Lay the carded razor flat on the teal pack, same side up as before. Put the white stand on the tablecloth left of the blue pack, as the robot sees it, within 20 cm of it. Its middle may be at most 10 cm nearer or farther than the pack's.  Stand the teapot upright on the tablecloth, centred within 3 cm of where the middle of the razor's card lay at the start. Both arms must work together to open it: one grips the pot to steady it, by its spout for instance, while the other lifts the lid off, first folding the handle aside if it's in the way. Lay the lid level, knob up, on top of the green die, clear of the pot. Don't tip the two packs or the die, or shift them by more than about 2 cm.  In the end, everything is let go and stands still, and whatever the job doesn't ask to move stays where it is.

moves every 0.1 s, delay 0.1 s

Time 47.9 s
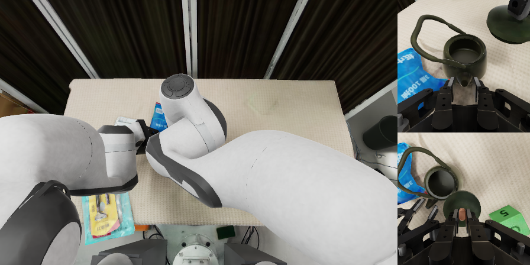C568 R487681316500600499584499446010e542555233 L468703326564570530543500410031e439560249

R510502467 L500501500500500500509
R510501468
R509501468 L495495498500500500505
R508501467 L491490496500500500505
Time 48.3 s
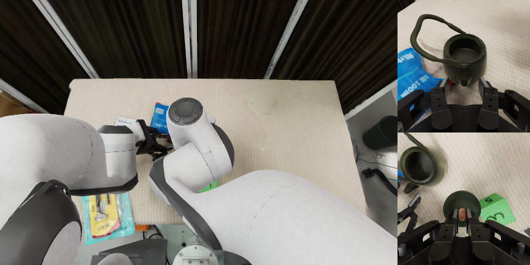C568 R492682302500600499584499446010e542552219 L468703326564570530543500410045e439559249

R508501466 L483481491500500500540
R509502467 L480476489500500500535
R509501468 L479475488500500500534
R508501471 L481479489500500500525
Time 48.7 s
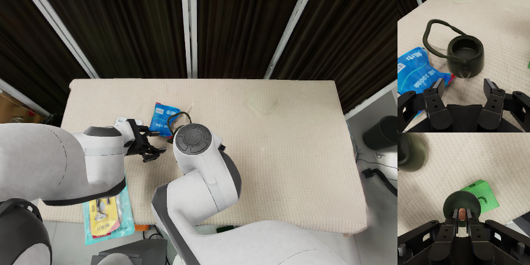C568 R496682288501600499584499446010e542551206 L461696323564570531543500410064e434556242

R505500481 L488487492499500501516
R503500489 L490489494499500501507
R501500493 L491489495
R501500492 L490488494
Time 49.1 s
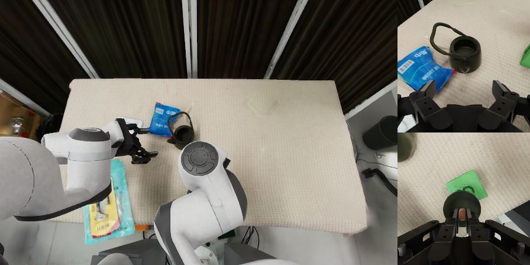C568 R498683280500600499584499446010e543551197 L456690321564571530543500410085e429553234

R501500493 L491490494
R501499495 L495494495
L496495496
L495495496
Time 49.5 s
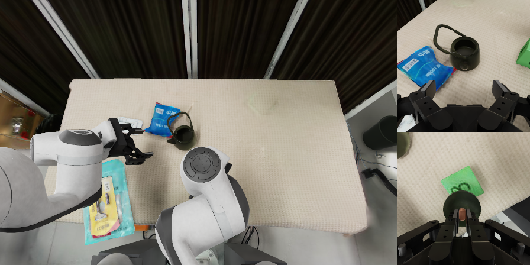C568 R499683278500600499584500446010e543551194 L453686319564571530543500410085e426552229

L495494497
L495494497
L496495497
L498497498
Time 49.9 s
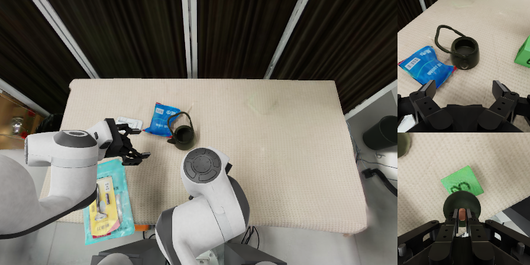C568 R499683277500600500584500446010e544551194 L451684318564571530543500410085e425551226

L499499498
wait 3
R503502505
R506503509
R510507515
